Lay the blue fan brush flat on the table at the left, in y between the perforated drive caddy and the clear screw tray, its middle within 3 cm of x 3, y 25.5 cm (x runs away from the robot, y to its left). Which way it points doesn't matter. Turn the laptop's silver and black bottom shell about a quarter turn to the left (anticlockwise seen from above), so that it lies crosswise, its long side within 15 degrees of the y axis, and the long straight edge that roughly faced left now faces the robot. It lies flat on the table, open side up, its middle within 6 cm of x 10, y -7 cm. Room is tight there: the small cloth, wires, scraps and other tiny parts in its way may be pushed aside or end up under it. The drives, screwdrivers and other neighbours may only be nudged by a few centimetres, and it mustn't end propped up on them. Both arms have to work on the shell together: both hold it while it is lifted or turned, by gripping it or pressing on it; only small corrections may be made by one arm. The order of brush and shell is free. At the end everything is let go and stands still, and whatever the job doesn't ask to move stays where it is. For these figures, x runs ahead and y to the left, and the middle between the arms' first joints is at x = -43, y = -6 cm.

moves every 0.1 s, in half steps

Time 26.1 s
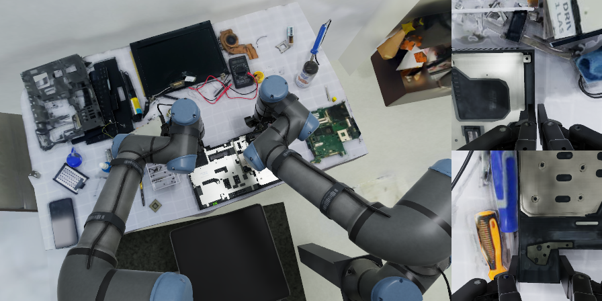C579 R530772326501600497406500467042 L471769310501600497467503594004

L501504498
L501504498
L501504498
hold
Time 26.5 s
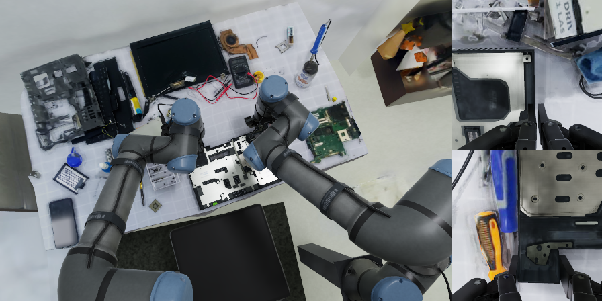C579 R530772326501600496406500467042 L472770310501600497467503594004

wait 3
R500502500 L500506500
R502504501 L500510500
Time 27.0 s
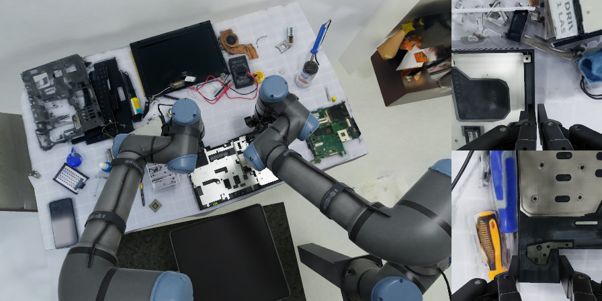C579 R530772326501600496406500467042 L472770310501600497467504594004

R500504500 L500512500
R500504500 L500512500
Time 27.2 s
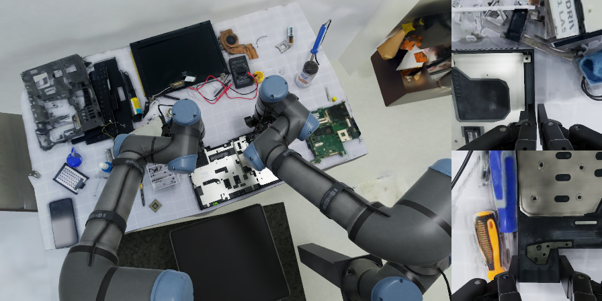C579 R530772327501600496405500467042 L472771310501600497467504594004

L500512500
R500504500 L500510500
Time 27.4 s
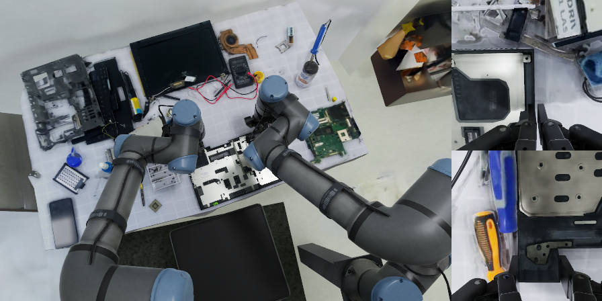C579 R530772327501600496405500467042 L472772310501600496467504594004

L500508500
L500506500
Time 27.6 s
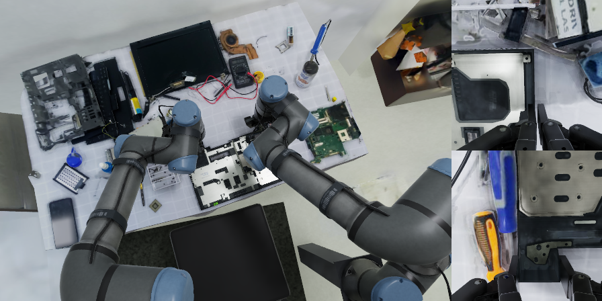C579 R530772327501600496405500467042 L472773309501600496467504594004

hold
hold
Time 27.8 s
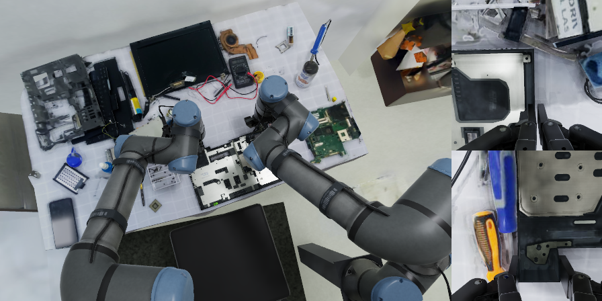C579 R530772327501600496405500467042 L472773309501600496467504594004

hold
hold
R501502498500498500514 L500500500498500499514
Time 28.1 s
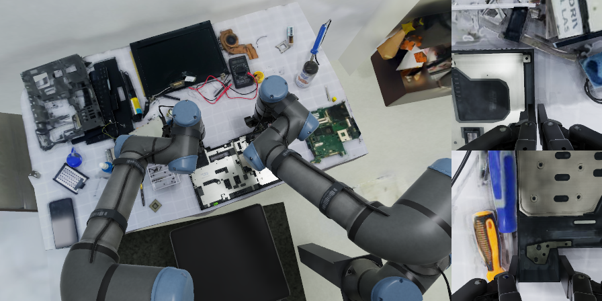C579 R530772327501600496406500467042 L472773309501600496467504594004

R501502498500498500509 L500500500498500499513
R501502498500498500509 L499500502500500500513
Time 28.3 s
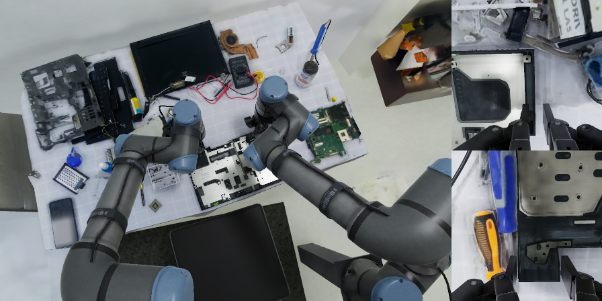C579 R530773327501600497406500467049 L472774309501600495467505594016

R500500500500500500505 L499498504
hold
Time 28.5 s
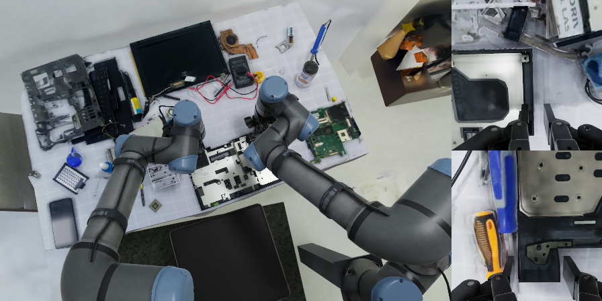C579 R530773327501600497406500467051 L472774309501600496467504594017

hold
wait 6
R500480500 L500480500
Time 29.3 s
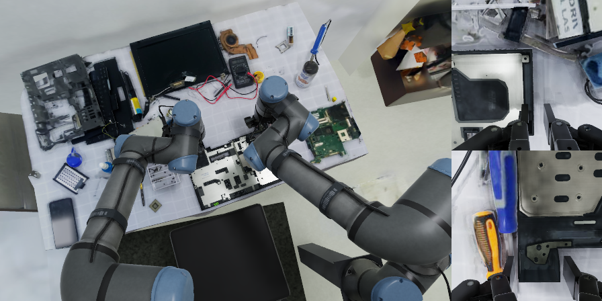C579 R531773326501600496406500467051 L472773309501600496467504594017

R500460500 L500460500
R500424500 L500424500
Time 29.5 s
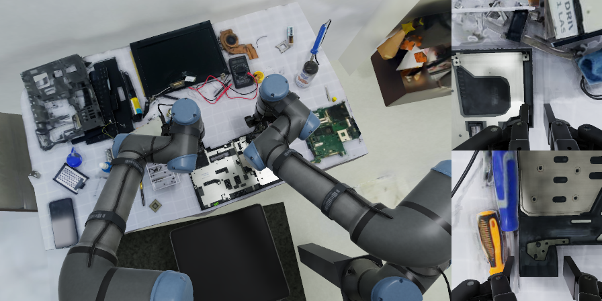C579 R531770326501600496406500467051 L472770310501600496467504594017

R500402500 L500406500
R500398500 L500402500
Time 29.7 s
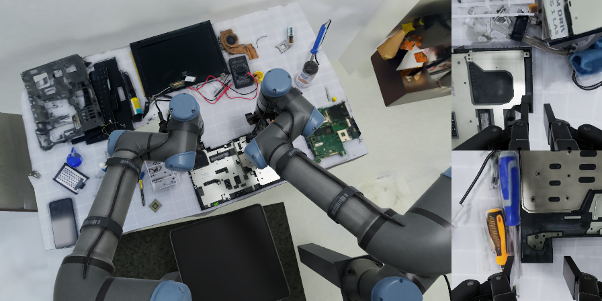C579 R531762326501600496406500467051 L472762310501600496467504594017

R500410500 L500416500
R499438502 L500440500
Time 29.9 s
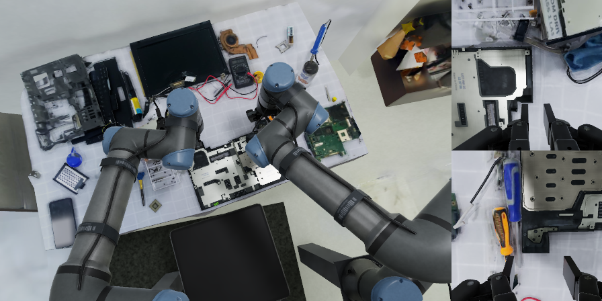C579 R531752326501600496406500467051 L472752310501600496467504594017

R499454502 L500458500
R500478500 L501482498
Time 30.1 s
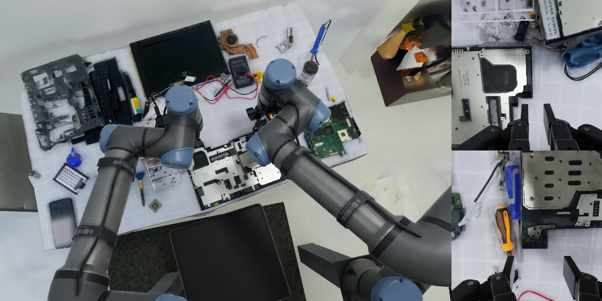C579 R531749326501600496406500467051 L472749310501600496467504594017

R500488500 L501492498
hold
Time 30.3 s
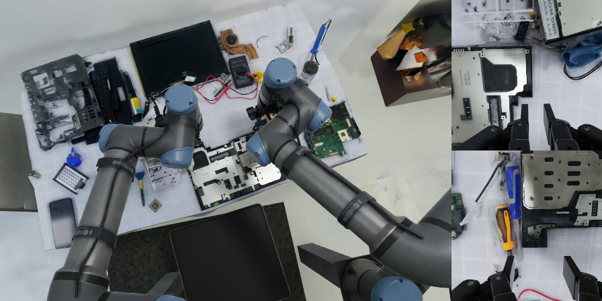C579 R531748326501600496406500467051 L472748310501600496467504594017

hold
hold
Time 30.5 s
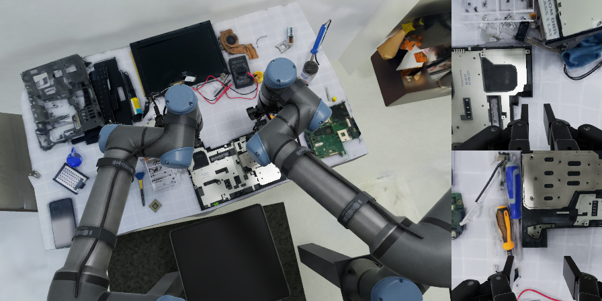C579 R531748326501600496406500467051 L472748310501600496467504594017

hold
hold
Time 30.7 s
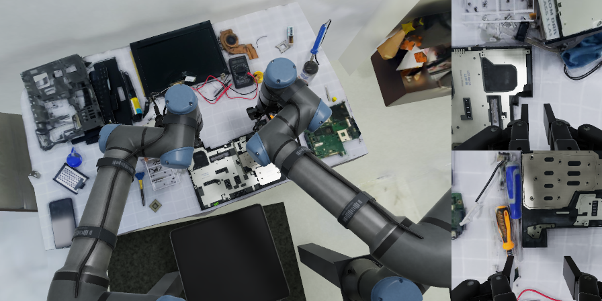C579 R531748326501600496406500467051 L472748310501600496467504594017

hold
hold
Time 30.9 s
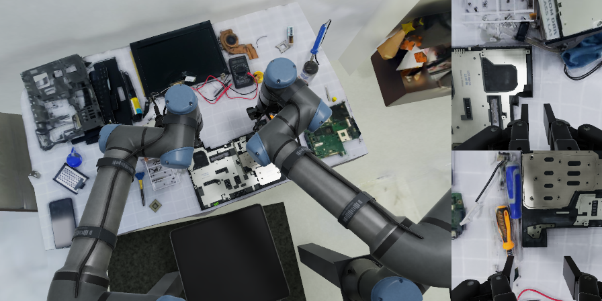C579 R531748326501600497406500467051 L472748310501600496467504594017

hold
hold
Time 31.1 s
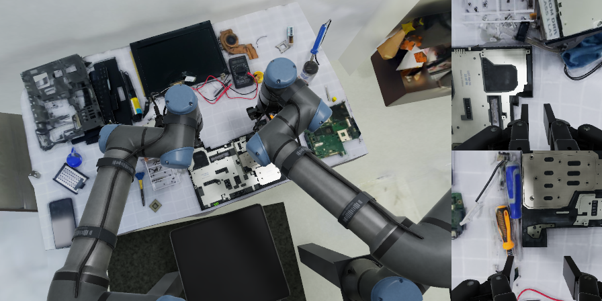C579 R531748326501600497406500467051 L472748310501600496467504594017

hold
hold
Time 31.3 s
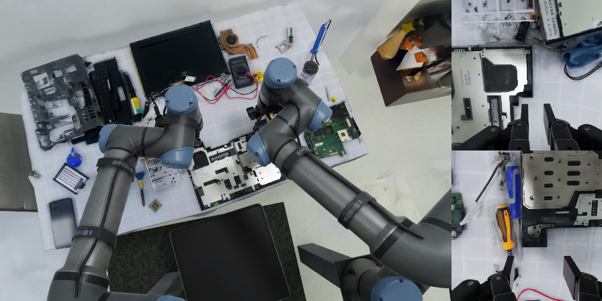C579 R531748326501600497406500467051 L472748310501600496467504594017

done
